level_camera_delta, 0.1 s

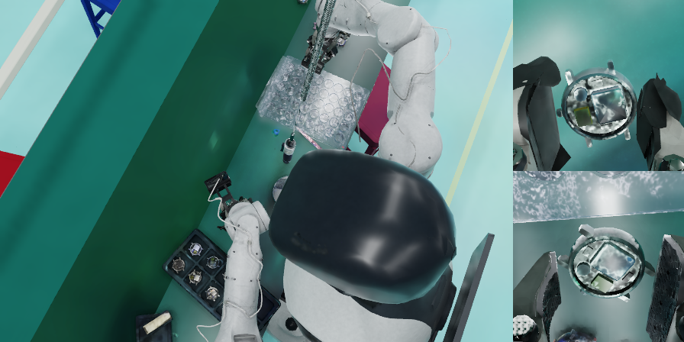R 205 1309 690, -7 99 -15, -86 1 51, 45. L -67 1286 195, -19 92 33, 87 0 49, 35. Camera 1372, 0 97 23, 100 0 0

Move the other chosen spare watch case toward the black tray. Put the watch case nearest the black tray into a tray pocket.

R453483461497498504481 L508502453499496499489
